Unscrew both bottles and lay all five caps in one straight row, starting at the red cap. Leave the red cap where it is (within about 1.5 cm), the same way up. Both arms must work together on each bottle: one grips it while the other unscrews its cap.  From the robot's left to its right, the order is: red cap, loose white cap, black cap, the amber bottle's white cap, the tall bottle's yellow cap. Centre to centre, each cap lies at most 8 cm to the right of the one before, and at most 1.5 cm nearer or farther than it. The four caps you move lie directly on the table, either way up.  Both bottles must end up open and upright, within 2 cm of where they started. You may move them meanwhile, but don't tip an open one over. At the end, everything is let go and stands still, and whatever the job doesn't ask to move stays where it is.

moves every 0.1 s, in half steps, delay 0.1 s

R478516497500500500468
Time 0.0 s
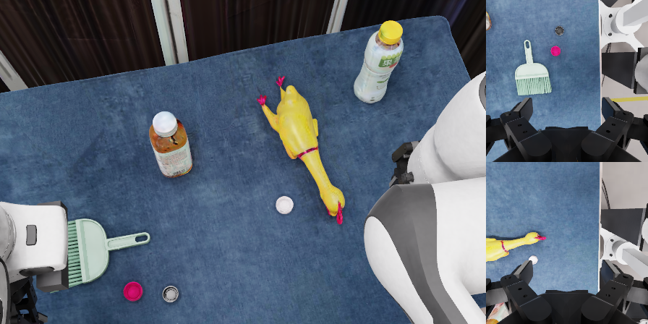C568 R558684305498600500516500401085e577599189 L438686283502600497514497401085e453599168

R457530493500500500468
R441542491500500498471
R444542494500500498480 L500500500502500502500
R446540496500500500490
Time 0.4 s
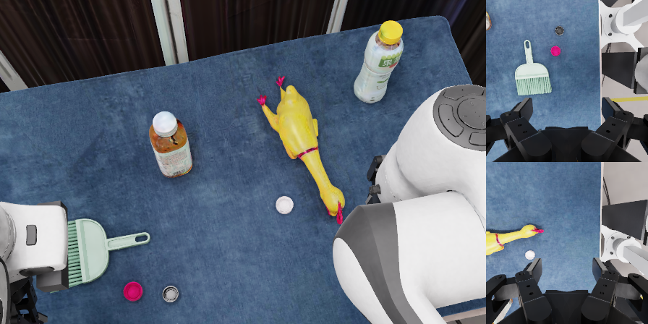C568 R548691303499600500517500401054e577598191 L438686284502600498514497401085e453599168

R444540494
R442540493 L506516520505494489500
R442540492 L511530543507488479500
R444542494500500498500 L512544556506488473500
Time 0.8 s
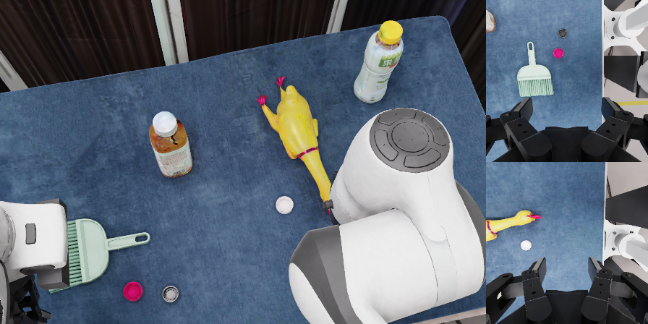C568 R536700301499600500517500401053e575596196 L439688287509600501519499402085e452598171

R444542494 L516542557506488473500
R442540493 L518534557510486472500
R444540494 L517536555510486472500
R444540494 L517540553510488472500
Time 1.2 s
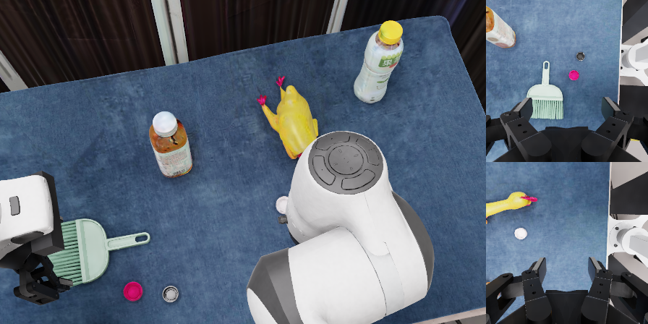C568 R524708300500600500517500401053e572594204 L442697299529595508529500404085e447594184

R442540493 L517540555510488472500
R442538493 L516536557510486472500
R442538493 L516536559510486472500
R442540493 L516538559512488472500
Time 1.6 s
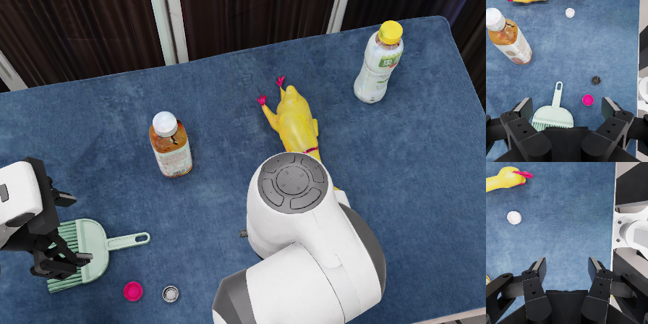C568 R513716298500600500517500401053e568592213 L445705310546587519539499408085e443592199

R442542493500498500500 L516538559514488472500
R444540494 L516538557516486473500
R444540494 L516538559516486475500
R442540493 L516538559516486475500
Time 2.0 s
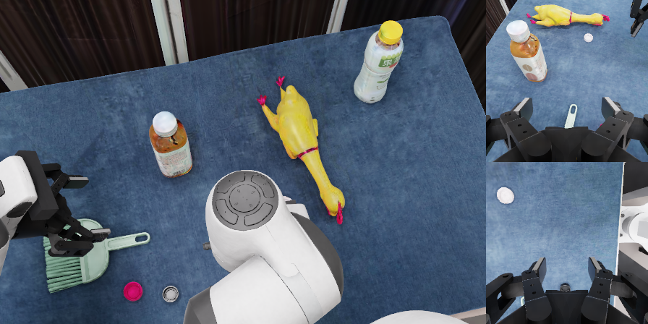C568 R501725296500600500518500402053e562592224 L448713321560573532548500412085e442593215

R442540493 L516536559516486473500
R444540496 L516536557518486473500
R444540496 L517538555518486475500
R442540493 L519538555518486475500
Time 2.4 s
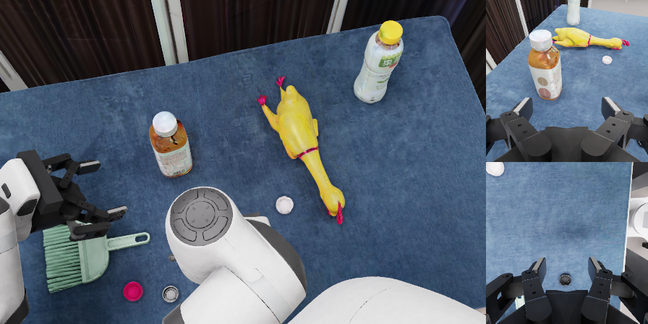C568 R489733294500600500518500402053e556594236 L451721332568556547557499418085e443597233

R444540494 L521538554519486478500
R466524497 L514524532513492487500
R474520498 L513518525510494490500
R472518498 L512512527511492486500
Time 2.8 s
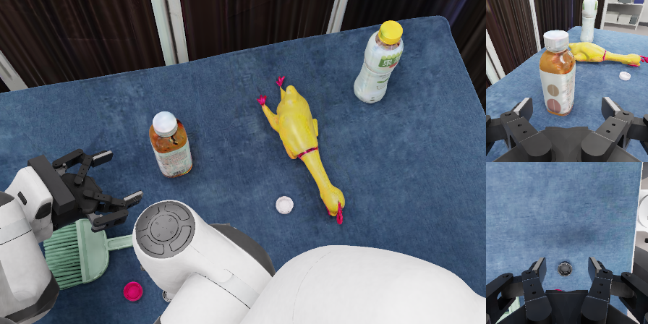C568 R481739293500600500518500402053e551598246 L454727340571543557563500422085e444604246

R464524496 L516524528511492486500
R476520499 L514524519508494492500
R485512503 L510508519508496493500
R484510499 L508504512508496493500
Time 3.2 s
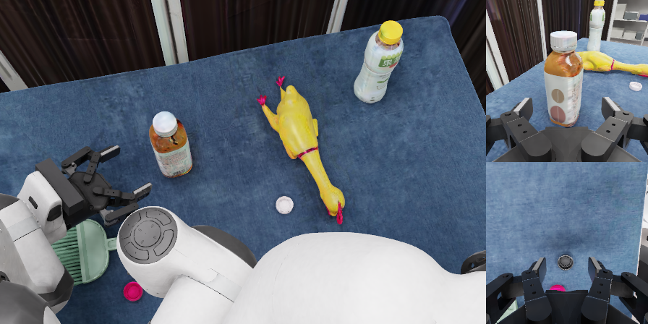C568 R476743292500600500518500402053e548600250 L457730344571533562566500425085e444608252

R482512498 L508512510505496495500
R485512501 L510512510505496497500
R489510502 L510506512505498495500
R486508499 L508508510503498495500
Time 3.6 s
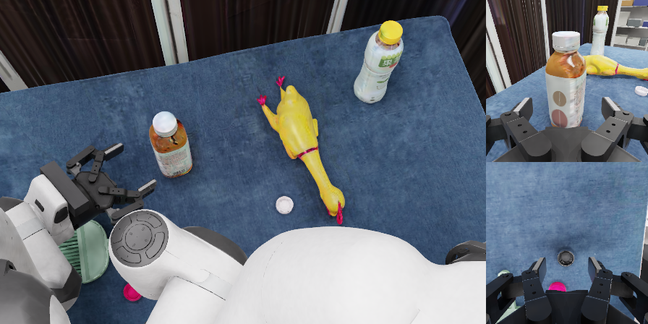C568 R473745292500600500518500402053e546602252 L459732346570529565568500427085e444610255

R486510499 L506510510503496495500
R491506502 L507504508
R498504502 L505500503
hold
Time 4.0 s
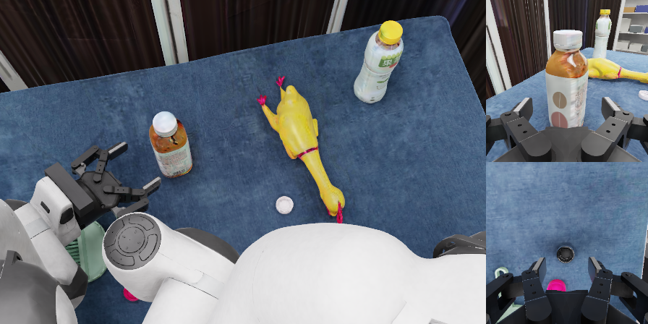C568 R471746292500600499518499402053e544603254 L459734347570526567569499428085e444612257

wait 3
R498526502
R498552502
R496562501
R497550503
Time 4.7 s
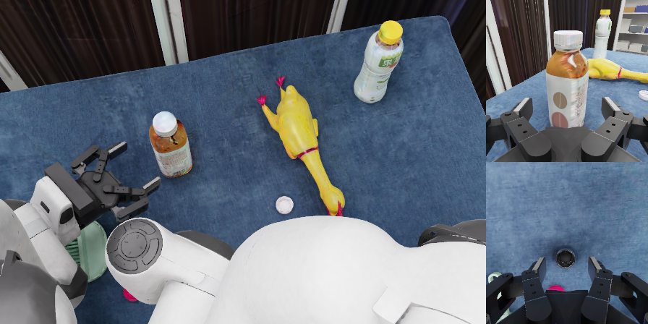C568 R471755291500600499518499402053e542606257 L459734347570526567569499428085e444612257

R497518505
R498506500500498500460
R498500500500498500460
R500502500500500500460
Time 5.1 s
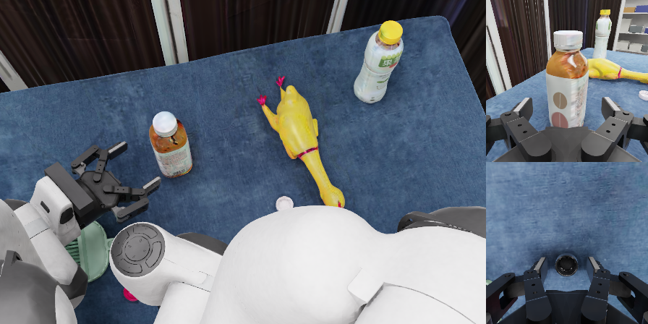C568 R471757292500600500519500402041e539608260 L459734347570526567569499428085e444612257

R500502500500500500460
R500502500500500500469
R500502500500500500474
R500488500500500500474
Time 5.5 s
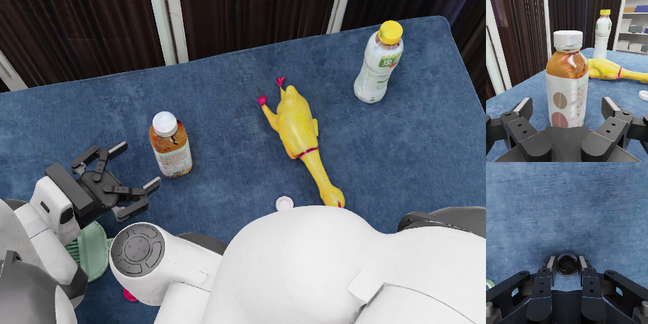C568 R471757292500600500518500402026e540607259 L459734347570526567569499428085e444612257

R500474500500500500474
R500458500
R503452497
R503472497
R503492497
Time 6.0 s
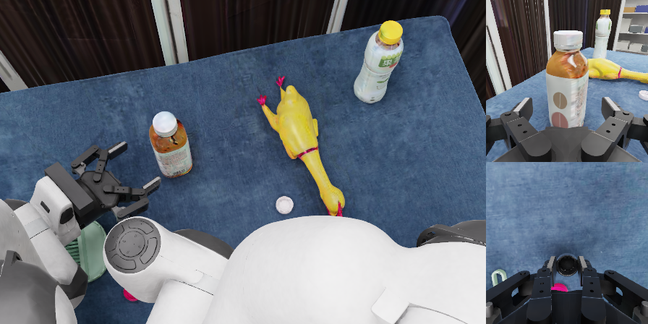C568 R471749292500600501518501402026e543605256 L459734347570526567569499428085e444611257

R502504498
hold
hold
hold
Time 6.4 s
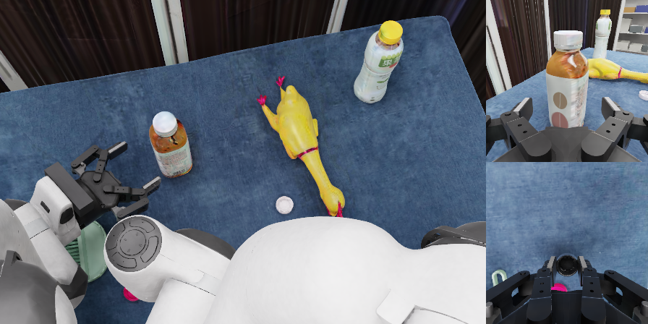C568 R471749292500600500518500402026e543604256 L459734347570526567569499428085e444611257

hold
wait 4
R516490510
R533482519
R547488529
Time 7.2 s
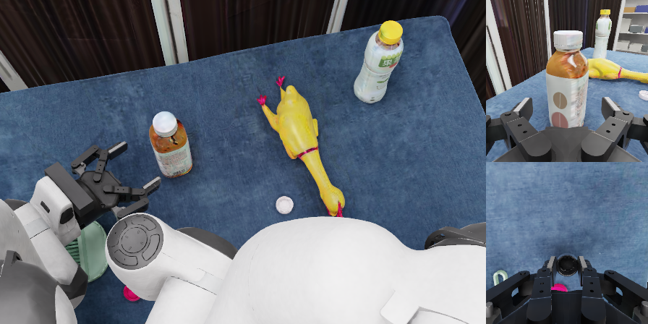C568 R474747294500600500518500402026e545603255 L459734347570526567569499428085e444611257

R546502524
R530530515
R516548512
R503552505
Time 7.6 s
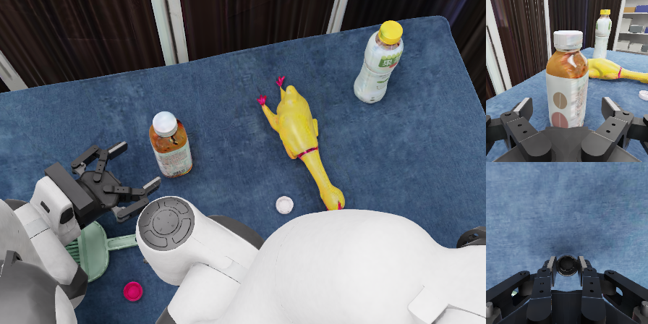C568 R482751298500600499519499402026e547603256 L459734347570526567569499428085e444611257

R499542506
R497518505
R497506503
R498502502500500500527
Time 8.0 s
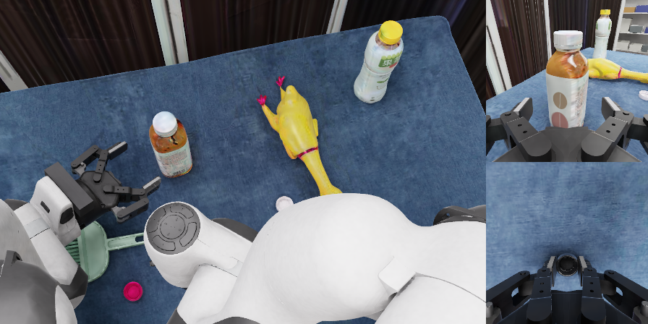C568 R482757298500600499519499402026e544606261 L459734347570526567569499428085e444611257

R498502502500500500527
R498502500500500500527
R500502500500500500525
R505474505500500500517
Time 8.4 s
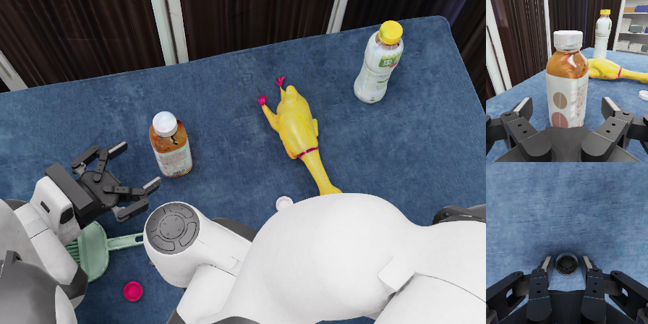C568 R481757298500600499519499402045e545605259 L459734347570526567569499428085e444611257

R510444510500500500508
R528438521
R543454528
R552484536
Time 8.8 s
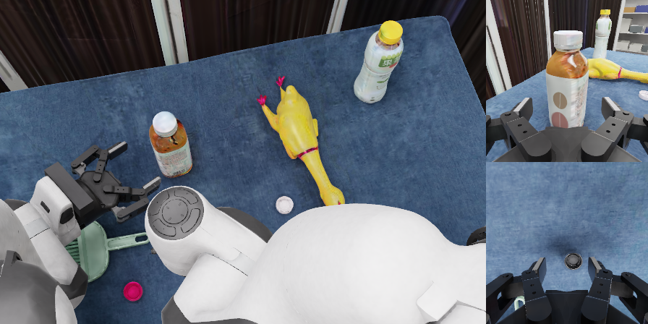C568 R486746303500600500518500402053e550602255 L459734347570526567569499428085e444611257

R551490540
R549492537
R549494537
R551498540
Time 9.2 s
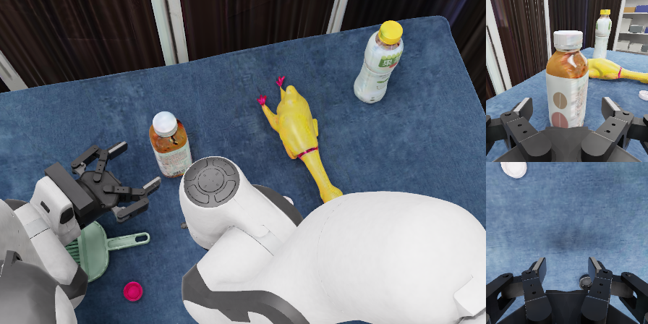C568 R497745312500600500518500402053e554600255 L459734347570526567569499428085e444611257

R551500540
R549500539
R549502539
R548504541
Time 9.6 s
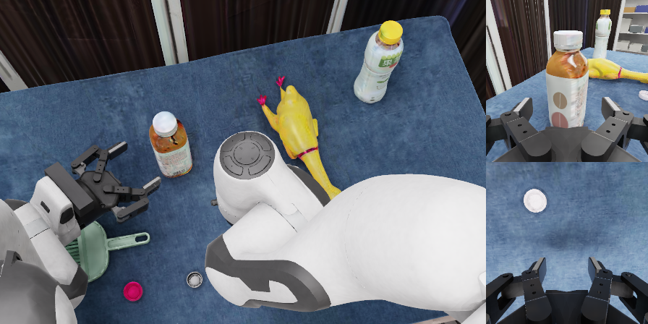C568 R508745321500600500518500402053e557600257 L459734347570526567569499428085e444611257

R546504541
R527502524
R523502517
R521502517
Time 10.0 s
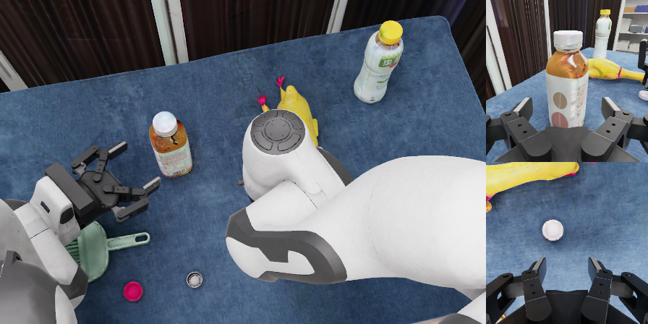C568 R515746327500600500519500402053e560601259 L459734347570526567569499428085e444611257

R529502525
R522502519
R512502511
R510500508
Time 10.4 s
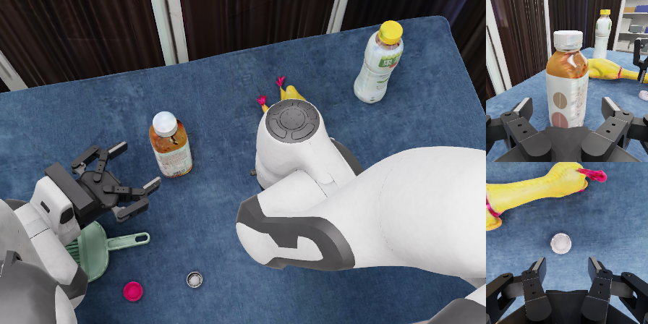C568 R519746331500600500519500402053e561602261 L459734347570526567569499428085e444611257

R514500511
R514500509
R508502508
R508502508
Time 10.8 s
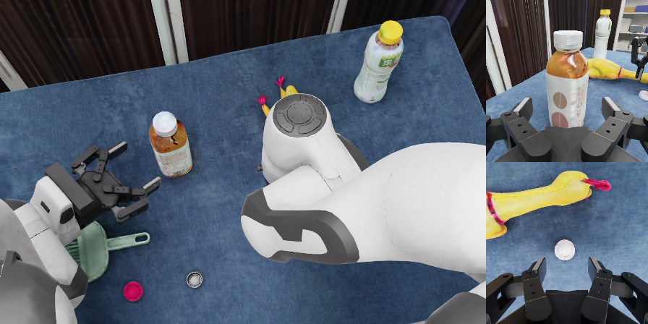C568 R522746333500600500518500402053e561602261 L459734347570526567569499428085e444611257

R510502508
R507500504
hold
hold
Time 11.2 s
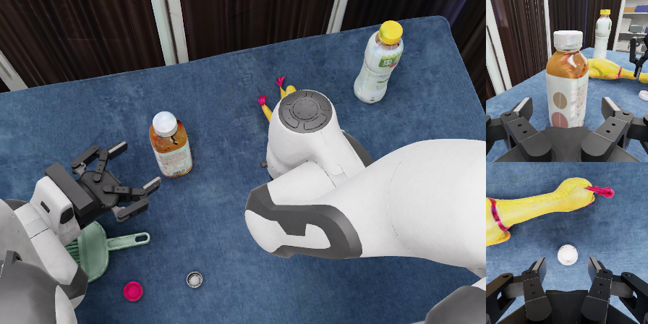C568 R523746334500600500518500402053e562603263 L459734347570526567569499428085e444611257

hold
R500524498
R500546498
R500556500
R501546504
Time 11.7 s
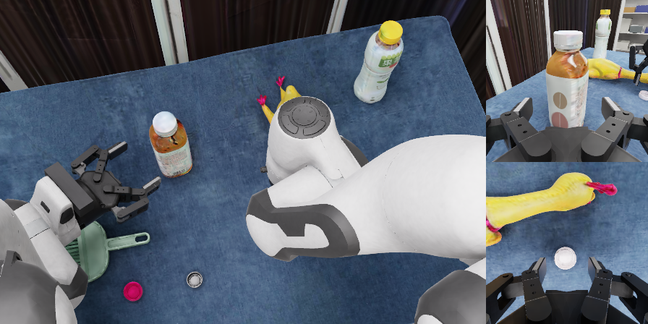C568 R523754333500600499519499402053e561605266 L459734347570526567569499428085e444611257

R501518504
R499506504502500498460
R500500502502500498460
R500502500502500500460
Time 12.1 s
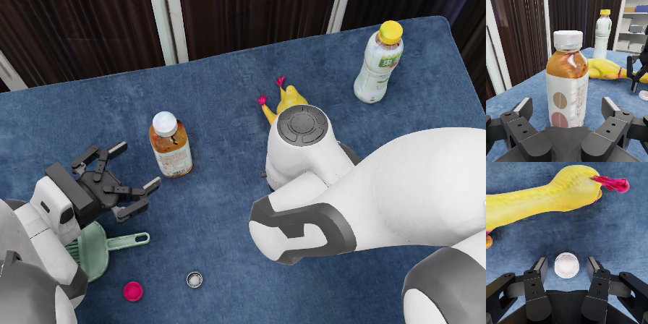C568 R523757334500600499519499402041e560607269 L459734347570526567569499428085e444611257

R502502500500500500460
R502502500500500500469
R502502498500500500470
R502488500500500500470
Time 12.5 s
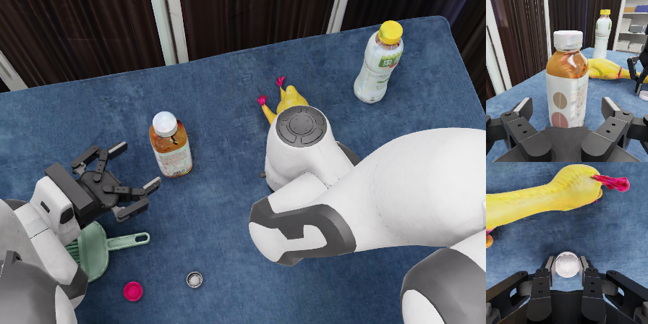C568 R523756334500600500519500402030e560606268 L459734347570526567569499428085e444611257

R502474500500500500470
R500458498
R499452496
R499472496
R500492498
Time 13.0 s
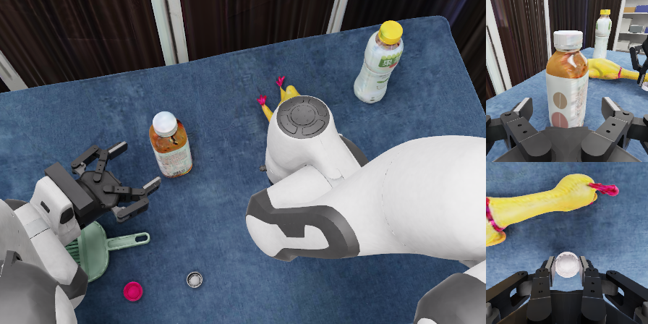C568 R523748334500600500519500402030e561604264 L459734347570526567569499428085e444611257

R500504498
hold
hold
hold
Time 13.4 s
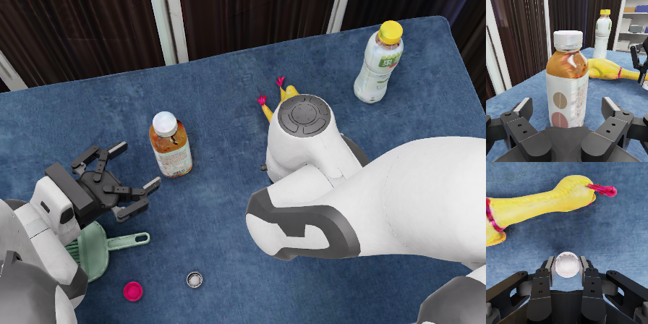C568 R523749334500600500519500402030e561603263 L459734347570526567569499428085e444611257

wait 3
R479498483500504500490
R457496470500508500490
R441494461500510500490
R445492463500510500490
R450494465500510500490
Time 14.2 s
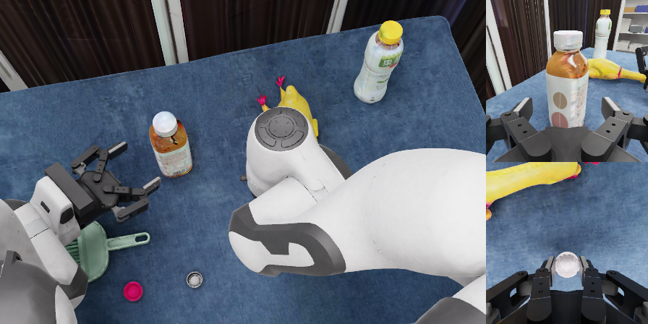C568 R513748327500600499512499401030e558602261 L459734347570526567569499428085e444611257

R448494464500510498490
R445494461500510498490
R447494464500508500490
R450496467502508500490
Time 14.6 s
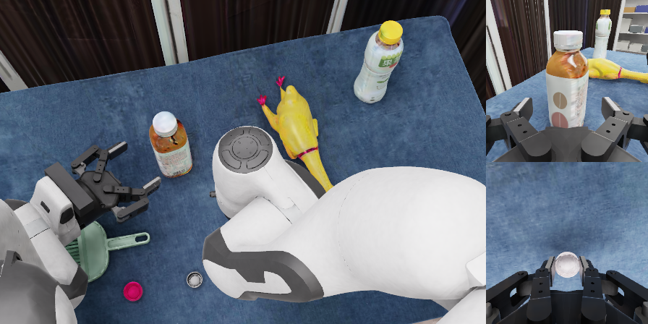C568 R501746319500600499506499400030e554602258 L459734347570526567569499428085e444611257

R448496464500510500490
R445496463500510498490
R446494466500510498490
R448496468502510500490
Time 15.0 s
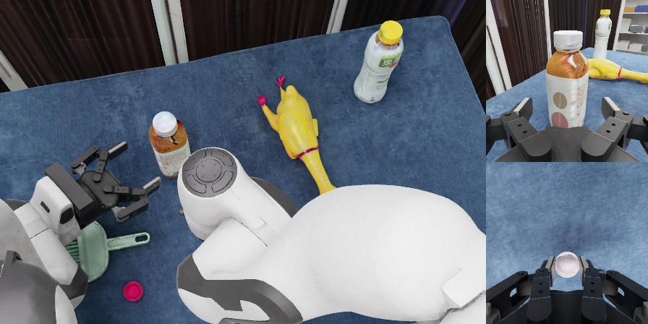C568 R490745311500600499499499400030e551601255 L459734347570526567569499428085e444611257

R448498466502510500490
R447502464500510500490
R444506465500510498490
R446512468500510498490
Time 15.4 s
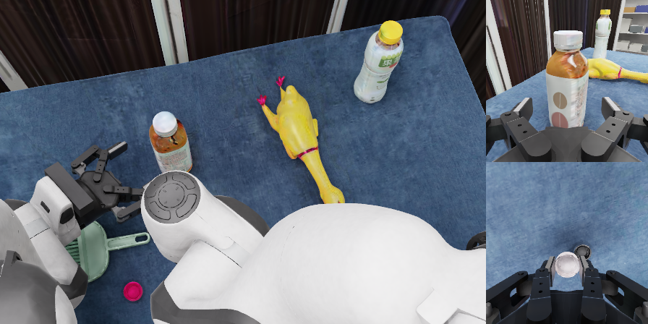C568 R479745303500600499491499400030e547602254 L459734347570526567569499428085e444611257

R447518470500510498490
R453532473500508500490
R458542477502508500490
R476548489502506500490
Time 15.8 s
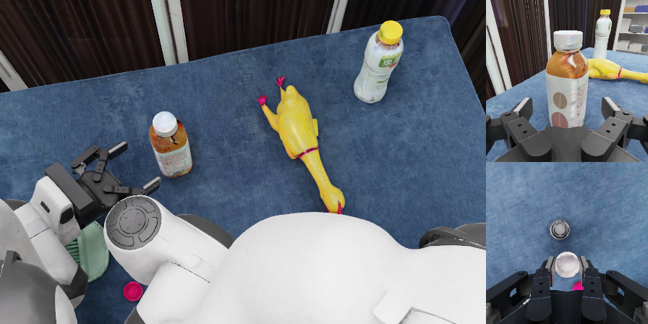C568 R469751296500600499485499401030e541606256 L459734347570526567569499428085e444611257

R490546498
R498526508
R497510505
R496502501502500500527
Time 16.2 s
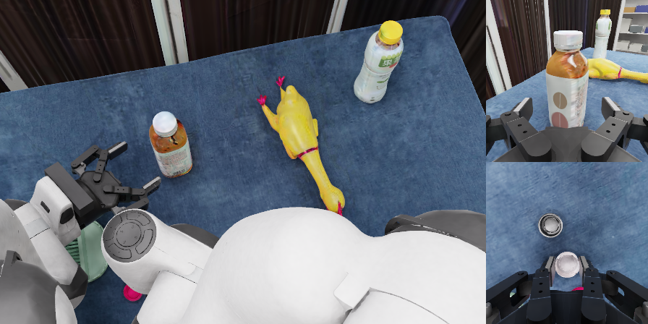C568 R468756296500600499484499401030e537609259 L459734347570526567569499428085e444611257

R500502502500500498527
R500502502500500498527
R498502502500500500519
R499476506502502500511
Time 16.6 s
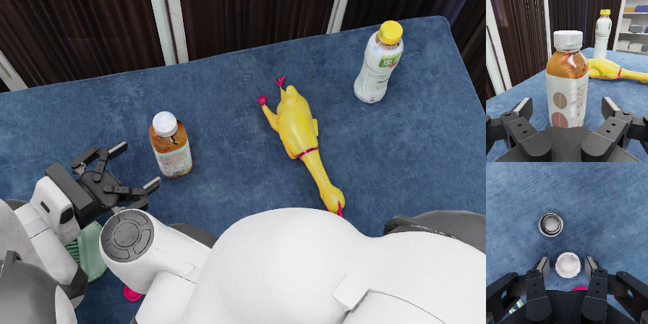C568 R468756296500600499484500401054e538608258 L459734347570526567569499428085e444611257

R502450511
R504440529500506500508
R505450544498510500508
R505462554496510499505
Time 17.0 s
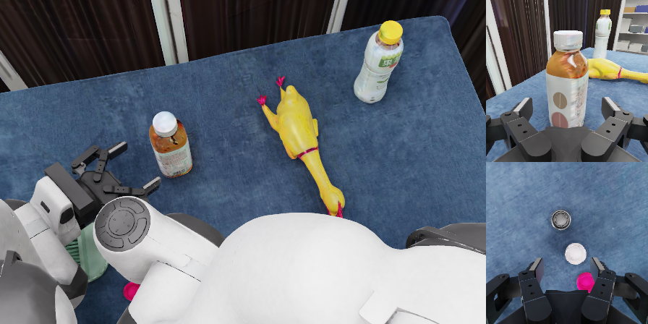C568 R468746302500600501479501402064e541605256 L459734347570526567569499428085e444611257

R503458550498510500500
R499446541498512500500
R502442537498512500500
R504442538498512500500
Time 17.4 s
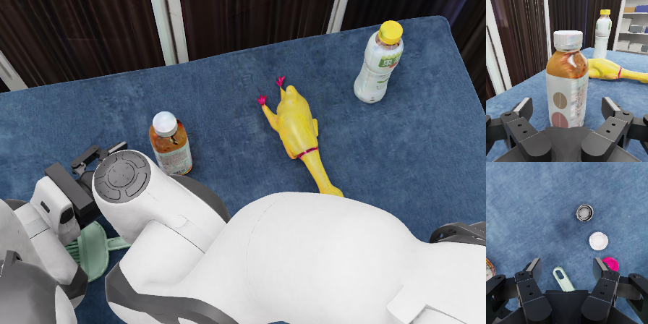C568 R468736312500600500470500405064e544604255 L459734347570526567569499428085e444611257

R504444538498512500500
R503444533498510500500
R501442535498510500500
R503442535498512500500
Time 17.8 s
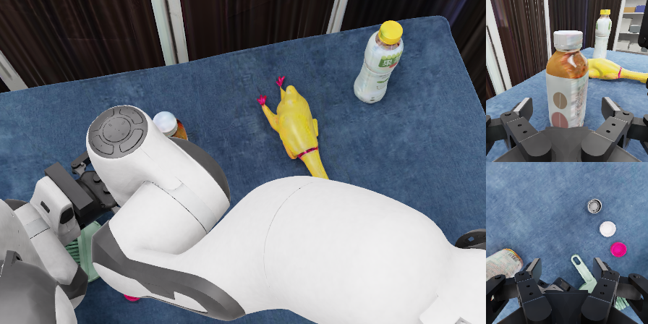C568 R469724321500600500462500407064e546602253 L459734347570526567569499428085e444611257

R502444537498512500500
R501448541498512500500
R502452546498514500500
R503460554498514500500
